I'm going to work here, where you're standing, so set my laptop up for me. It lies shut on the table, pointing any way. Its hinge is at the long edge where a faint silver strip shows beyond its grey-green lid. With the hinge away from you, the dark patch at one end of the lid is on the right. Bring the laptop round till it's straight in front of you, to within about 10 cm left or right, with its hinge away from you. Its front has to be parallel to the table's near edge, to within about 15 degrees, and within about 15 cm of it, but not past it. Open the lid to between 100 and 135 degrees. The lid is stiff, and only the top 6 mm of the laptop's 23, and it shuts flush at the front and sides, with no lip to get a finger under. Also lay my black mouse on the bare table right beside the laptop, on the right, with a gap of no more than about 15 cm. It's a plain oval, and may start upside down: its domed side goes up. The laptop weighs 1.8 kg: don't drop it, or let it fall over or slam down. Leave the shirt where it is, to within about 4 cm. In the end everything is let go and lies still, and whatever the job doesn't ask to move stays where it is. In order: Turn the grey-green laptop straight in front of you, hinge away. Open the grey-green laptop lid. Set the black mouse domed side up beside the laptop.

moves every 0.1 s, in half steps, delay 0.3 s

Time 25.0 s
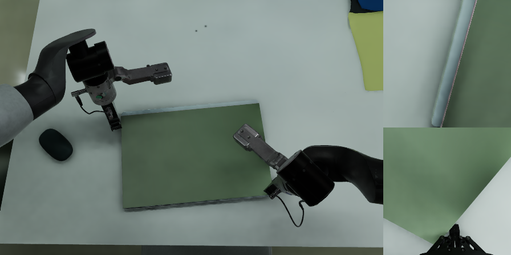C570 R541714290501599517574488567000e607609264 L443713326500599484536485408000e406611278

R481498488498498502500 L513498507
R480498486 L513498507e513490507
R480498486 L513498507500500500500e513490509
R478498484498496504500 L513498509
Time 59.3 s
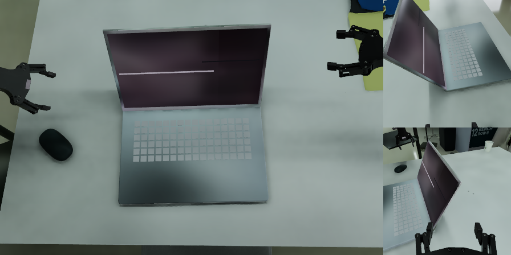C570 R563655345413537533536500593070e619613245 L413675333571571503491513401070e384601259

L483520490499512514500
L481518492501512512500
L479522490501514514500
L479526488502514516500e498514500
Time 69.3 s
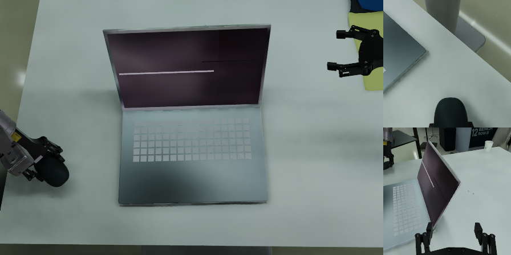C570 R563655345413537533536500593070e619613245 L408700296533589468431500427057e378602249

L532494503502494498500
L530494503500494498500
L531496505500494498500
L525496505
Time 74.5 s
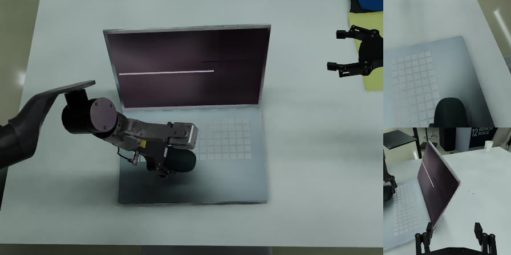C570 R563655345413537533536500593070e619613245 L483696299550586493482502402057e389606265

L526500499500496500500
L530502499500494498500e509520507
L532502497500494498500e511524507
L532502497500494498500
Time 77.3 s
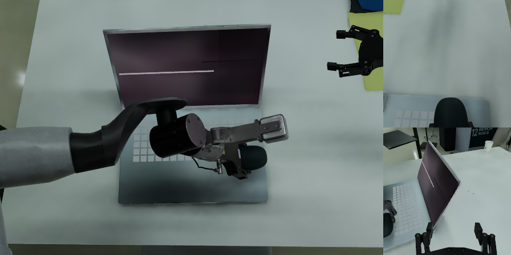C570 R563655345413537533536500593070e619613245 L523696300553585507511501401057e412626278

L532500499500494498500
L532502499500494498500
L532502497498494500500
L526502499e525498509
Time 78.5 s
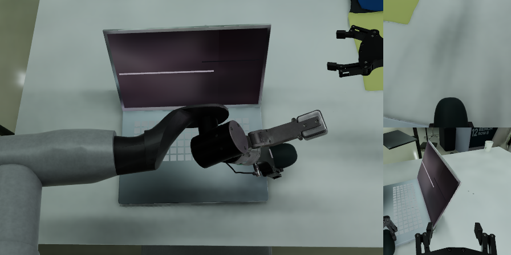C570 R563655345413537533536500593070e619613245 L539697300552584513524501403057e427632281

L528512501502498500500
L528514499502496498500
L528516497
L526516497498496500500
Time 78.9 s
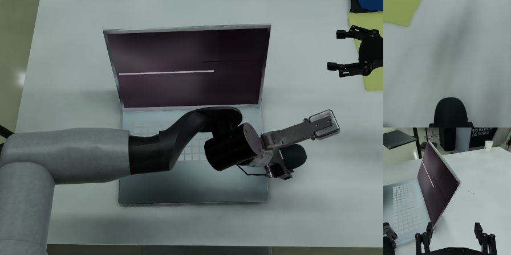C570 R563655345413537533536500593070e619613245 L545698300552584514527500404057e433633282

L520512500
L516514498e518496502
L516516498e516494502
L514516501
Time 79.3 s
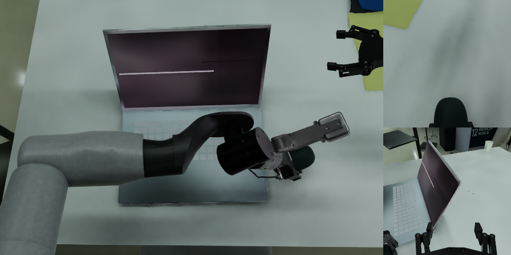C570 R563655345413537533536500593070e619613245 L550700299552584516529500404057e438635281

L514514501
L512514501
L512516497
L510514497
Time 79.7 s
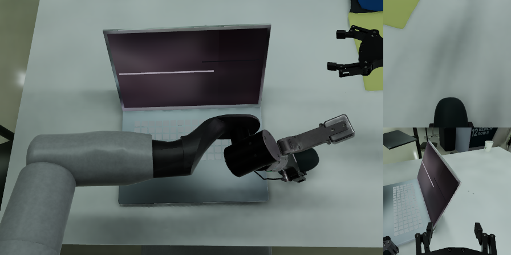C570 R563655345413537533536500593070e619613245 L553703299552584516530499405057e441635281

L510512499
L506508499
L504508500
L506510499
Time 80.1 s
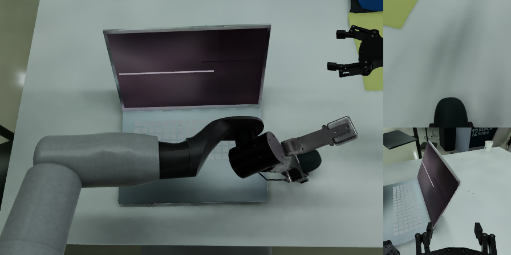C570 R563655345413537533536500593070e619613245 L555705299552584516530499405057e444635281

L506512497
L506512497
L504510498
L504510500
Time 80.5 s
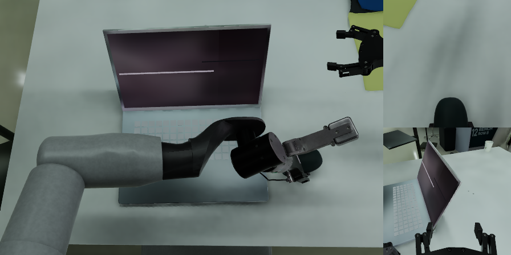C570 R563655345413537533536500593070e619613245 L556707299552584516530500405057e445636281

L504510500
L504508498
L504508498
L502510500
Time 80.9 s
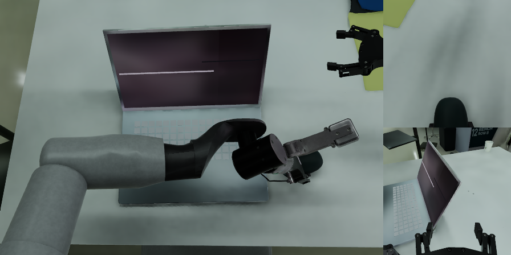C570 R563655345413537533536500593070e619613245 L557708299552584516530499405057e446636280

L502512500e501516492
L502512498e501518490
L502510496
L502506498500500500514
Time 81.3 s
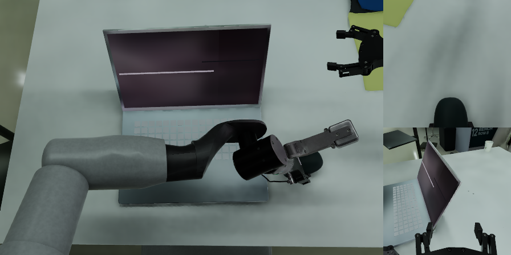C570 R563655345413537533536500593070e619613245 L557710299552584516530500405057e446637280

L500502500500500500514
L500502500500500500511
hold
hold
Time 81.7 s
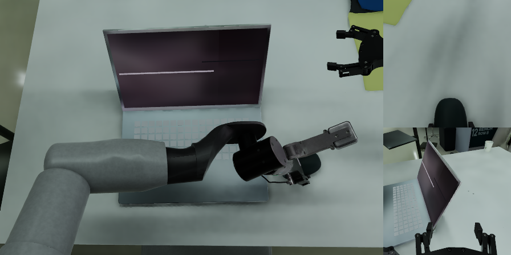C570 R563655345413537533536500593070e619613245 L557711299552584516530500405064e446639279

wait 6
L496490498
L490478497
L487470495
L488468497
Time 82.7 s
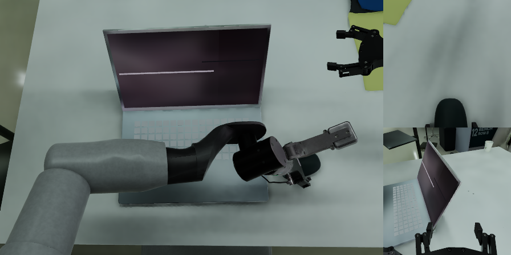C570 R563655345413537533536500593070e619613245 L557711299552584516530500405070e446639279

L488472497
L486472499
L484472500502500498500
L484472500
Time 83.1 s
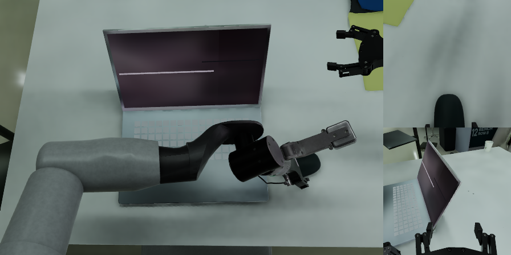C570 R563655345413537533536500593070e619613245 L555707298552584516530499405070e443638280

L482472498
L482472500502500498500
L486476499
L484476500502500498500
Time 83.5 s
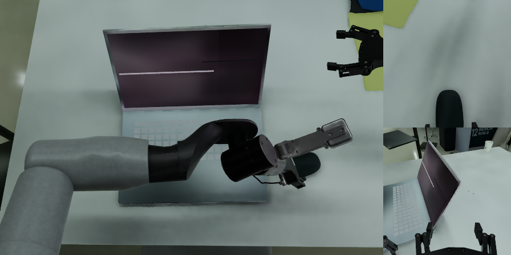C570 R563655345413537533536500593070e619613245 L551702297553584516530499405070e439637280

L482474498502500496500e473476507
L478474500e471474507
L476476503
L478476500502500498500
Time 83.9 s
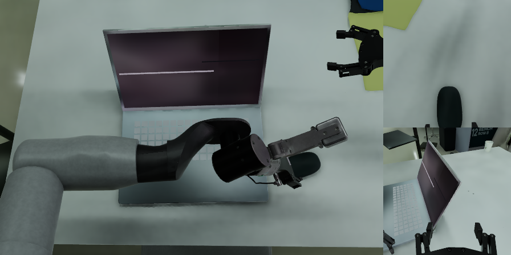C570 R563655345413537533536500593070e619613245 L548698296554583516530499405070e434636280

L478474500502500496500
L478476500
L480476498502500496500
L480474498504500496500
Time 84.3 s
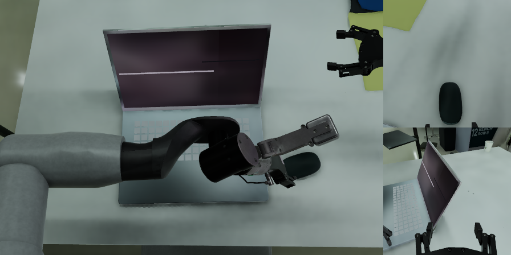C570 R563655345413537533536500593070e619613245 L544694296555582517530499405070e429633281

L478474500504500496500e470480499
L478474500e470478499
L476478501502502496500
L478478498
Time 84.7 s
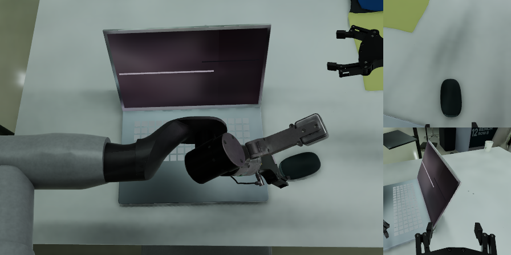C570 R563655345413537533536500593070e619613245 L540690295557580517530499405070e424632280

L478476500502500496500
L484478498
L482478500502500496500
L480476498
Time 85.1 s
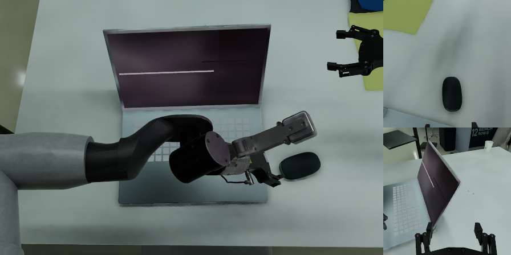C570 R563655345413537533536500593070e619613245 L535686295560578518530499405070e417629279

L478476500504500496500
L478476498
L478476498502500496500
L478474498
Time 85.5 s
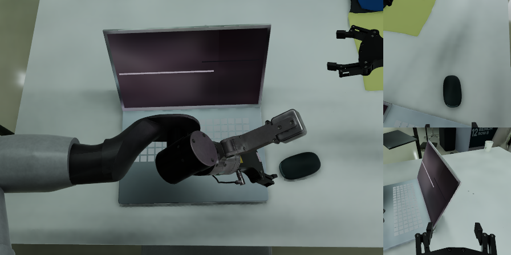C570 R563655345413537533536500593070e619613245 L531682295561577518530499405070e412627277

L478474500504500496500
L482478500
L490488499
L498494500
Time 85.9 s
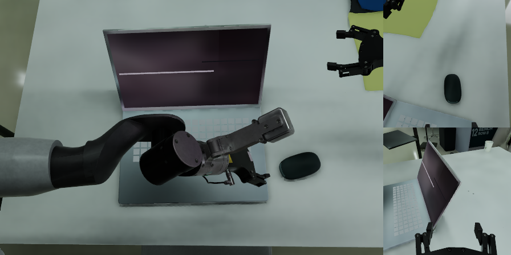C570 R563655345413537533536500593070e619613245 L527678294563575519530499405070e407625275

L500496500
L500496500
L500496500
L502496500
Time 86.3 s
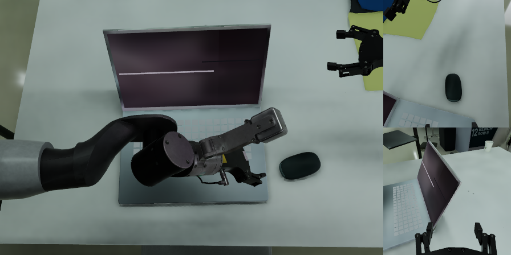C570 R563655345413537533536500593070e619613245 L525677294564574520530500405070e404624274

L502496502
hold
hold
hold
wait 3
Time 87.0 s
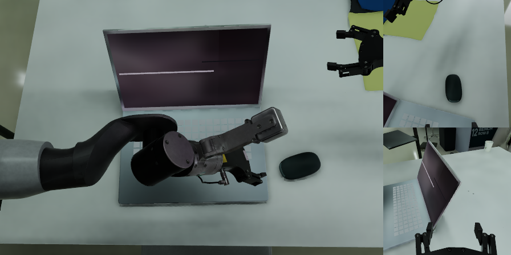C570 R563655345413537533536500593070e619613245 L525676294564574520530500404070e404624274

hold
hold
hold
hold
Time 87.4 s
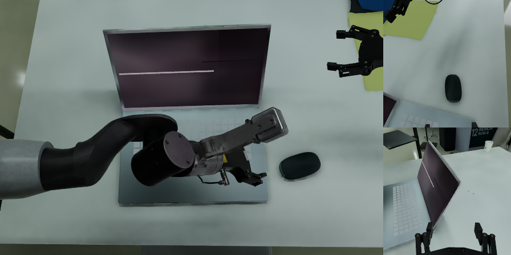C570 R563655345413537533536500593070e619613245 L525676294564574520529500404070e404624274

hold
hold
hold
hold
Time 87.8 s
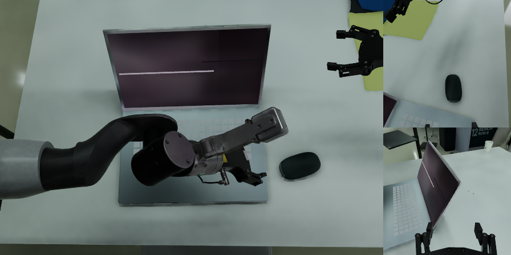C570 R563655345413537533536500593070e619613245 L525676294564574520530500404070e404624274

done
